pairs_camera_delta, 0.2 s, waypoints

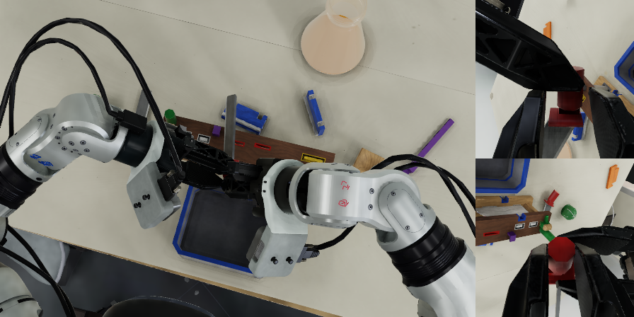R -4 31 701, -58 -1 81, -81 -11 -58, 15. L -15 19 705, 83 33 45, -56 48 68, 27. Camera 918, 0 -25 -97

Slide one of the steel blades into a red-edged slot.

R: position x=+0 y=+0 z=+0 rotation rx=-0.1 ry=-0.1 rz=+0.1 grip=-15 | L: position x=-10 y=-3 z=-5 rotation rx=-0.1 ry=-0.5 rz=+0.1 grip=+2
